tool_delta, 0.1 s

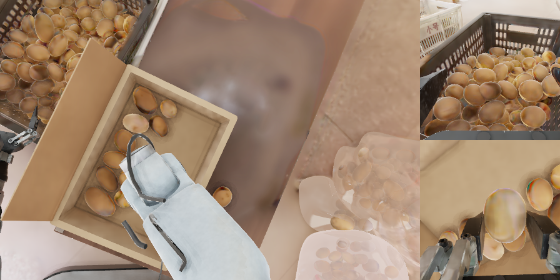R -24 851 -59, -3 100 0, -82 -2 -57, 41. L -362 898 106, 16 27 95, 99 0 -17, 101. Camera 1000, 12 99 2, 99 -12 0

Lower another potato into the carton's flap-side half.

R485513525499501489489
